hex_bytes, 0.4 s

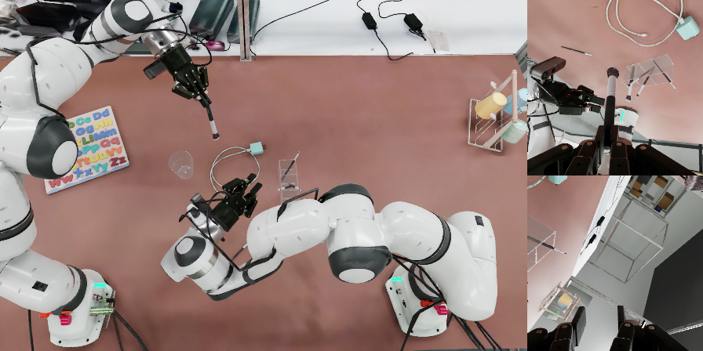R -13 989 447, 63 -1 78, -43 -83 34, 39. L -158 865 646, 55 62 -56, 56 23 80, 11. Camera 1220, 1 90 43, 100 -1 0

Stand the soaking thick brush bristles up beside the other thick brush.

8678D274878D80BB6B8CF7A784592D8EA4A571FFFF
